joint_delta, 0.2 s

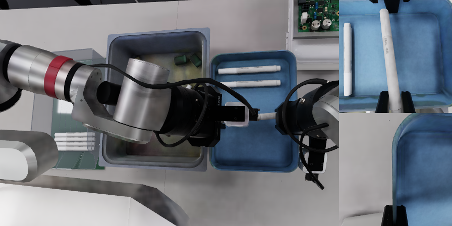R joints -10 -66 22 -119 117 -69 -57, 220 -271 154, -1 23 -97, -4 97 23, 2. L joints -81 27 -84 -108 -127 -59 -107, 211 -113 198, 1 -41 -91, -100 -2 -1, 13. Camera 134 -186 856, 13 26 -96, 7 -96 -26

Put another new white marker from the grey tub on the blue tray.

R500500500500500500500498 L552456489570458523512493
